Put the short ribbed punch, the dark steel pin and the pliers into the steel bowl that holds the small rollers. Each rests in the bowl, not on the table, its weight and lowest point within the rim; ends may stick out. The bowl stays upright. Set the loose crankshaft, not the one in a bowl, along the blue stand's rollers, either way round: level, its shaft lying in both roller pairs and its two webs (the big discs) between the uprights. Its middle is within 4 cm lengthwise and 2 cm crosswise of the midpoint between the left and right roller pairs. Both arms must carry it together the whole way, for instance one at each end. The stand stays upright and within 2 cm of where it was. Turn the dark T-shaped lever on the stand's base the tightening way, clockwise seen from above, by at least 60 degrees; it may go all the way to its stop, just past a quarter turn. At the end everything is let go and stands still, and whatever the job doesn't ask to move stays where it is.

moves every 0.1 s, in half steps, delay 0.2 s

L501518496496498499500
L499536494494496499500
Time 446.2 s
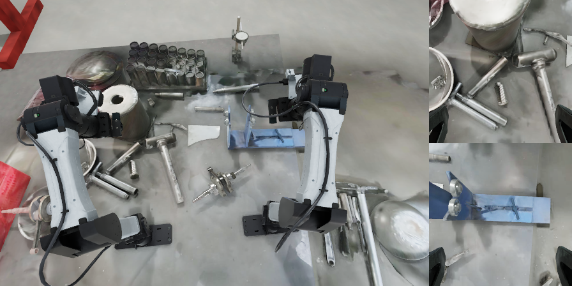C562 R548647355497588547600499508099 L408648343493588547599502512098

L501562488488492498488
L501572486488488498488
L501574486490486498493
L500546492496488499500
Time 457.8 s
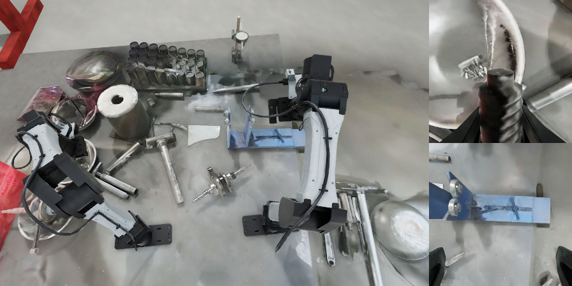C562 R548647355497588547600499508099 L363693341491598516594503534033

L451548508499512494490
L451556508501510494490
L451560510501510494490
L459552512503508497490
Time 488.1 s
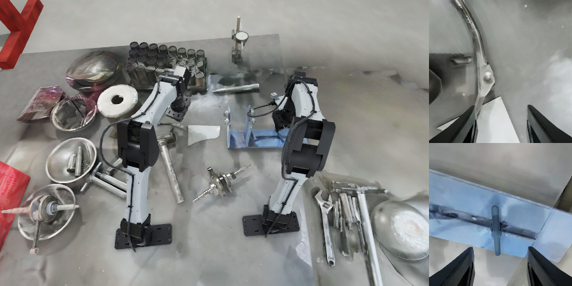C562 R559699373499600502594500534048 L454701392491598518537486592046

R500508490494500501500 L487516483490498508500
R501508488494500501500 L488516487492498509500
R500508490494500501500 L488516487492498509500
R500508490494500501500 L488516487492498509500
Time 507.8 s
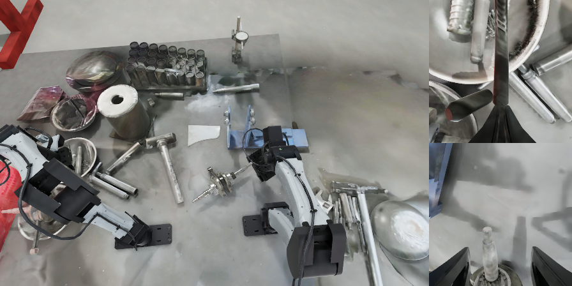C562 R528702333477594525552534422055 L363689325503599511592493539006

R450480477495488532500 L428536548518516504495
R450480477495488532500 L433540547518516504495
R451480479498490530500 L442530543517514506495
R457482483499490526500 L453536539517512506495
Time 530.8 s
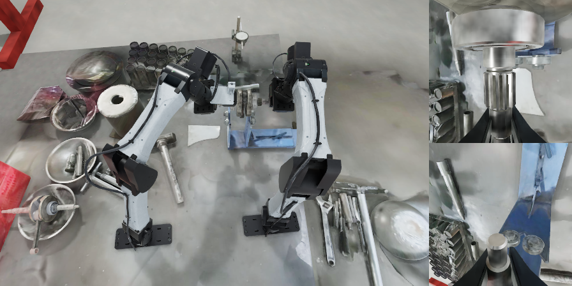C562 R540658374482591536502537407016 L493657372532587538501540408016

R499498506 L502494500
R499498506 L502494500
R499498506 L502494500
R499500506 L502494500
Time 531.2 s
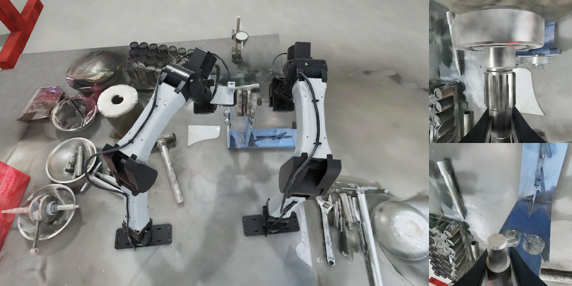C562 R540658374482591536502537407016 L493657372532587538501540408016

R499498506 L502494500
R499498506 L502494500
R499500506 L502494500
R499500506 L502494500
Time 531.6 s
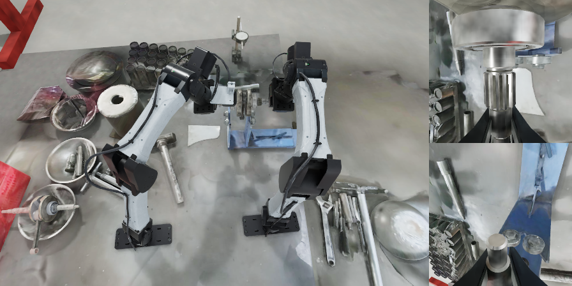C562 R540658374482591537502537407016 L492657372532587538501540408016

R499500504 L502496498
R501502504 L504498499
R501502504 L504500499
R501502504 L504500499
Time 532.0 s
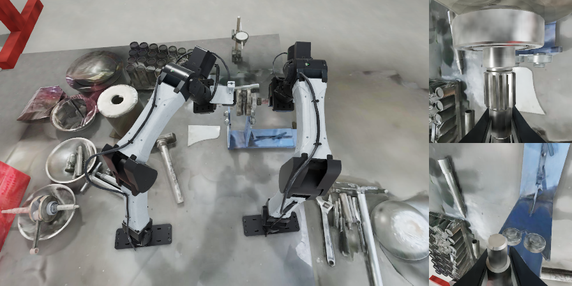C562 R539657374481591537502538408016 L492656372532587538501540409016

R501502504 L504498499
R501502504 L504500499
R501502504 L504500499
R501502504 L504498499
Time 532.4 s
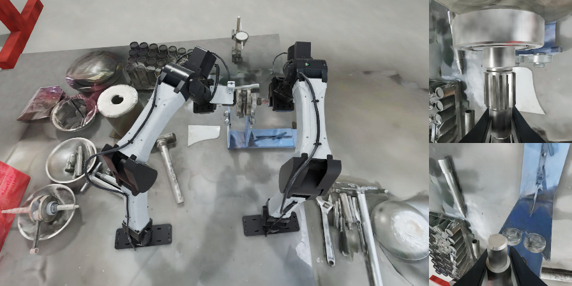C562 R539657374481591537502538408016 L492656372532587538501540409016

R501502504 L504500499
R501502504 L504500499
R501502504 L504500499
R501502504 L504498499
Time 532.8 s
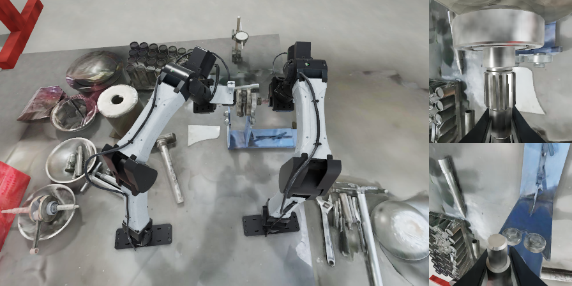C562 R539657374481591537502538408016 L492656372532587538501540409016

R501502504 L504500499
R502502502 L504500499
R503502503 L504500499
R503502503 L504500499
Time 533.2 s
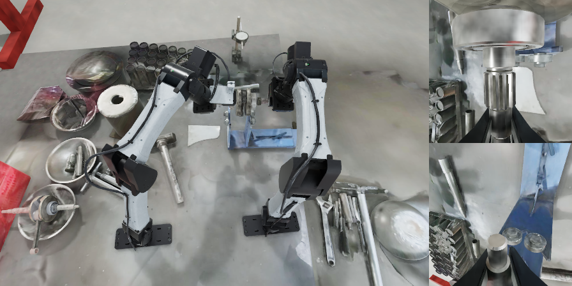C562 R539657374481591537502538408016 L492656372532587539501540409016

R502502502 L504500499
R503502503 L504500499
R503502503 L504500499
R502502502 L504500499
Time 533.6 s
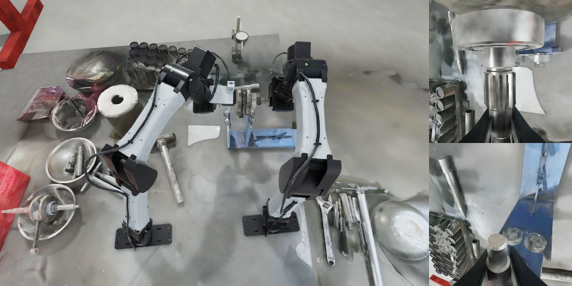C562 R539657374481591537502538408016 L492656372532587539501540409016

R503502503 L504500499
R503502503 L504500499
R503502503 L504500499
R503502503 L504500499
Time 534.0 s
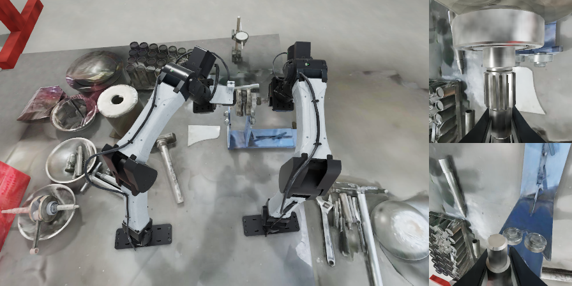C562 R539657374481591537502538408016 L492656372532587539501540409016

R503502503 L504500499
R503502503 L504500499
R503502503 L504500499
R503502503 L504500499
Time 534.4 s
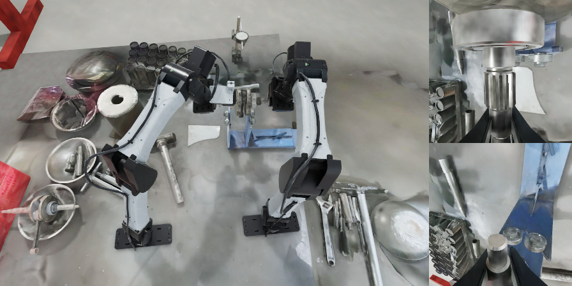C562 R539657374481591537502538408016 L492656372532587539501540409016

R502504502 L504500499
R502504502 L505500497
R502504502 L504500499
R502504502 L504500499
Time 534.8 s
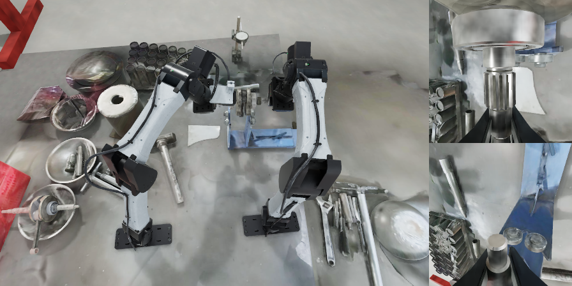C562 R539657374481591538502539408016 L492656372532586539501540409016

R502504502 L505500497
R502510502 L504506499
R502516502 L502510498
R502528502 L502522498
R500540502 L501532496
R498548498 L499540494
R497548495 L497538493
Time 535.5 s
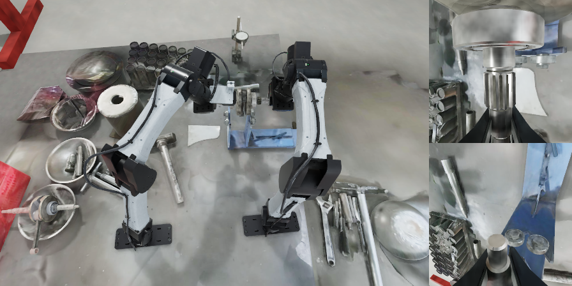C562 R539659375481591538502539408016 L492659373533586539501541409016

R499544496 L499534494
R501542496 L499534496
R501542496 L501538496
R500544498 L501540496
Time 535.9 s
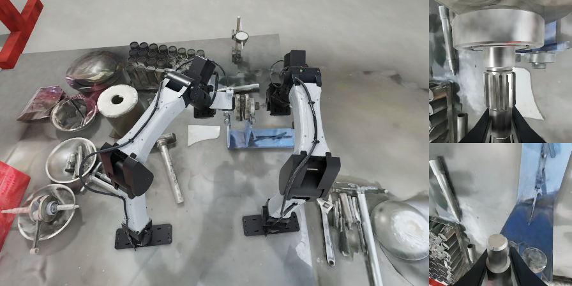C562 R539666375481591536503537407016 L492666372532587537502539408016

R502532498 L501526496
R503528497 L502526498
R503526497 L503524497
R503528495 L501526496
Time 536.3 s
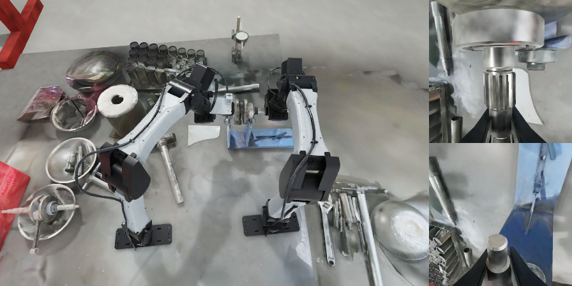C562 R539672375481591536503537407016 L491671373532587538502539408016

R502524492 L501520494
R502520492 L501516494
R502522492 L501520494
R504526493 L501522494
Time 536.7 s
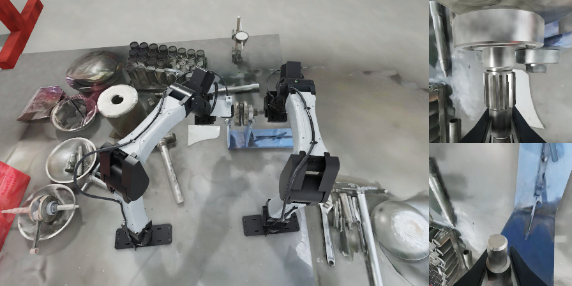C562 R539674375481591537503539408016 L492674373533586538502540408016

R504526493 L501522494
R504524493 L501522494
R503522495 L503516497
R503518495 L503510497
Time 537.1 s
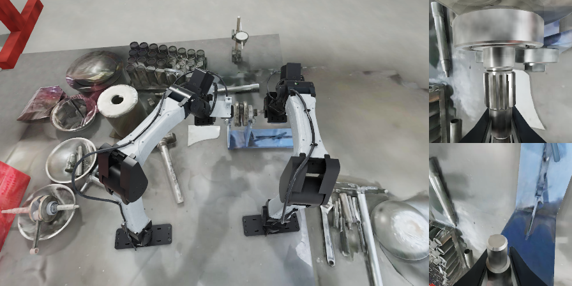C562 R538674375481590539503540408016 L491674372533586539502541409016

R503516495 L503506497
R503518495 L503506497
R503518495 L503506497
R503518495 L503506497
R504518493 L503506497
R503516495 L503506497
R503516495 L503506497
R503516495 L503504497
R503516495 L503506497
R503516495 L503506497
R505514495 L504506499
R505514497 L504504499
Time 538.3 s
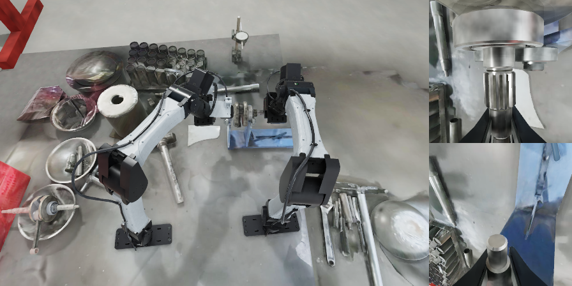C562 R538675375480590538503540408016 L491674372533586539502540409016

R507512497 L504504499
R506512499 L504504501
R506512499 L504504501
R506512499 L506504501
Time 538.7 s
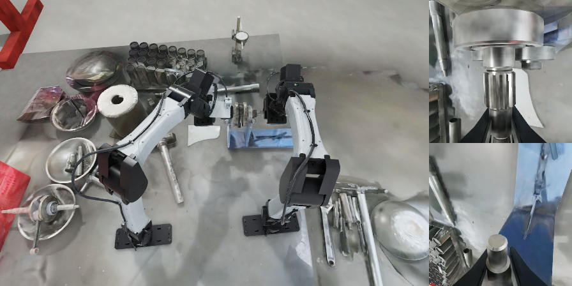C562 R538675374480590538502540408016 L491674372533586538501540408016

R506512499 L506504501
R506512499 L506504501
R506512499 L504504501
R506510499 L506504501
R504510499 L506504501
R504510501 L506504501
R504510501 L506504501
R504508501 L506504501
R504508501 L506504501
R504508501 L506504501
R504508501 L506504501
R504508501 L506504501
R504508501 L503502503
R504508501 L503502503
R508514493495500497490 L497512497498498502490
R511520486489500494490 L490522490492498507490
R511520486489500494540 L490522490492498507540
R511520486491500494540 L492522490493498505540
R510522482487500495540 L490524490492498507540
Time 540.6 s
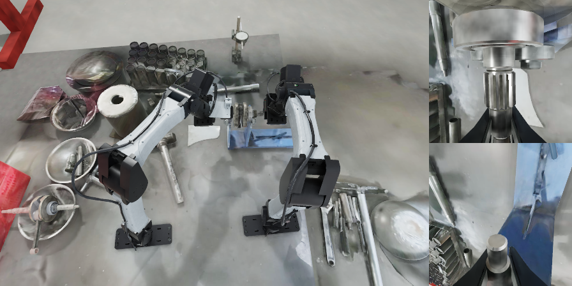C562 R538675375480590540502541409025 L491674372533586538501540408025

R498536453472498498513 L485538485490498508513
R497540446470498498507 L485546485487498512507
R496542442465498499500 L483548484487498512500
R496544440465498499500 L483550484487498512500
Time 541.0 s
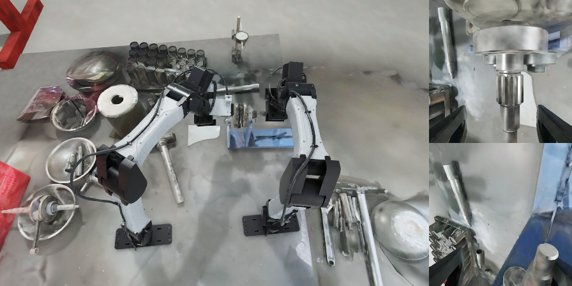C562 R540672380482586548502549413066 L492671372535584541502543410065

R496544440465498499500 L483550484487498512500
R500530434465498499500 L478538479487498512500
R500518431465498499500 L473526472487498512500
R507486418467498499500 L463494462487498512500
R509456408467496499500 L457468452487498512500
R505432407471496500500 L455450450487498512500
R499418408475494503500 L453450451485498511500
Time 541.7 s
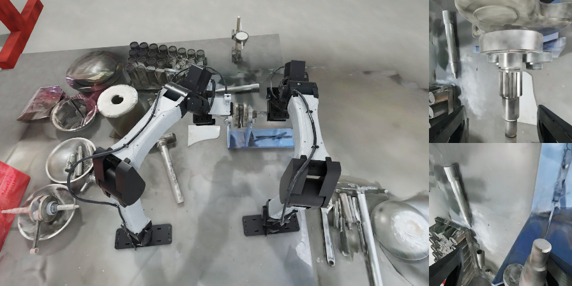C562 R542668378483587547500548412067 L491664371537583543502545411065

R490446410472492504500 L458478458483496513500
R481504398454490507500 L462510467479496514500
R476560401441490510500 L467546473476496517500
R474580409437490509500 L471562482476496517500
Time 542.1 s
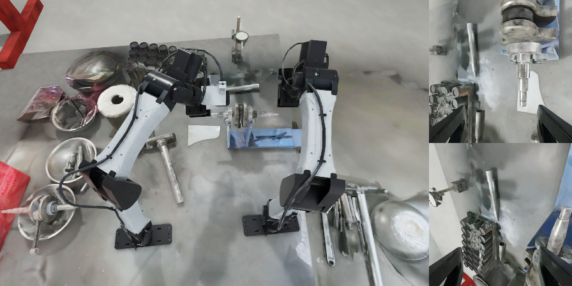C562 R546644379487577562501563422067 L489646367540578547503550414065

R475588417439492509500 L476568487476496517500
R474586421441492510500 L478566489478496516500
R475586423443492510500 L479564492480496516500
R475584425443492510500 L481562494480496516500
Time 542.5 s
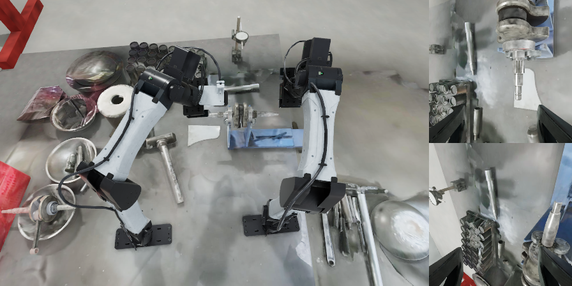C562 R546644377487579560501561421067 L488646365540580545503548412065

R475584425443492508500 L481562494480496516500
R475584425443492508500 L480562496480496516500
R477584426443492510500 L480564496480496516500
R477584426443492510500 L480566496480496516500
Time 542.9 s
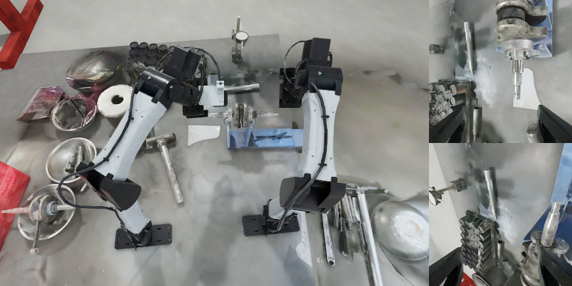C562 R546644376487579560501561420067 L487645365540580545503548412065

R475584425443492510500 L482568496480496516500
R475582425443490508500 L482568498480496516500
R475582427445492509500 L482568498480496516500
R475582427445492509500 L482568498480496516500
R477582428445492509500 L482568498480494516500
R477582428445492509500 L482568498480494516500
R477582428445492509500 L482566498481496514500
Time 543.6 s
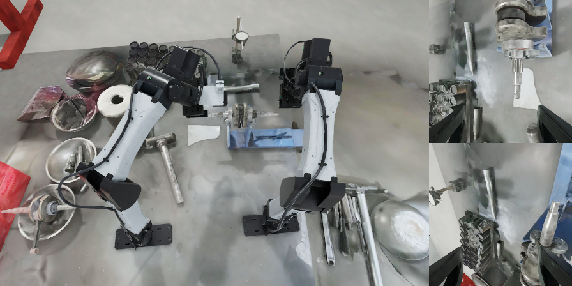C562 R546644376487579560501560420067 L487645365540580545503548412065

R475582427445492509500 L484564499483496515500
R477582428445492509500 L484564501483496515500
R477582428445492511500 L486564499483496515500
R477582428445492511500 L486564499483496515500
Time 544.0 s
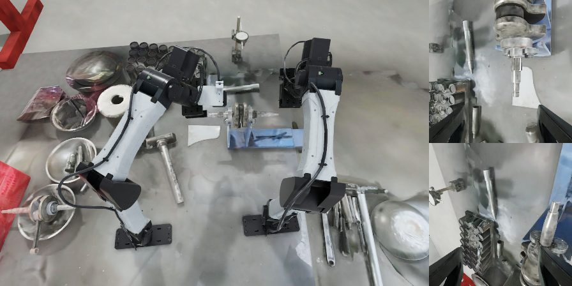C562 R546644376487579560501560420067 L487645364539580545503548412065

R475582427445490509500 L486564499483496515500
R475582427445492509500 L486564499483496515500
R475582427445492509500 L486564499483496515500
R477582428445492509500 L488556499485496513500
R477582428445492509500 L489536502490496508500
R477582428445492509500 L494514501497498505500
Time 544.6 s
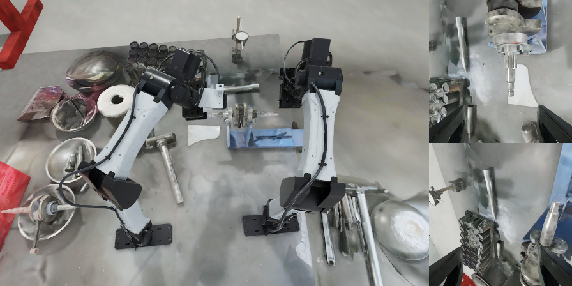C562 R546644376487579560501560420067 L486651364535585540501542409065

R475582427445492509500 L494502501
R477582428445492509500 L496502501
R500500500500500500500 L500500500500500500500
hold
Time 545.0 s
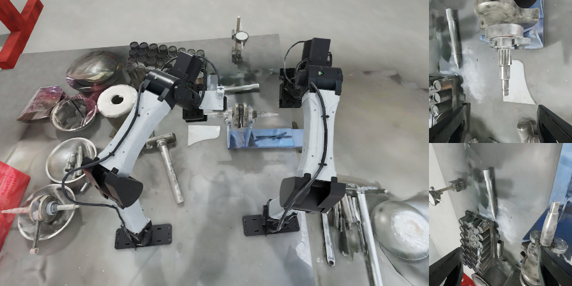C562 R546643377487579561501561421067 L485653364534586539501541409065

R496508491494498501500
R487540466475498503500
R485566454462496506500
R484578450458496507500
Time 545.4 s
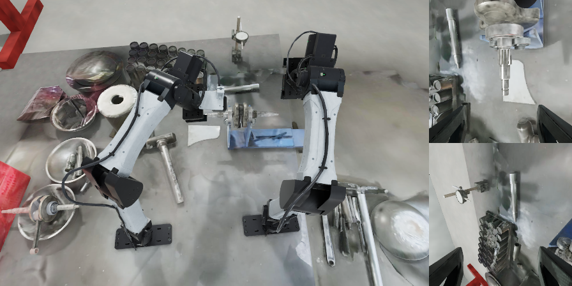C562 R548634383490567574502574433067 L485653364534586539501541409065

R483580447456496507500
R481580447456496507500
R481582445454496507500
R481582445454496507500
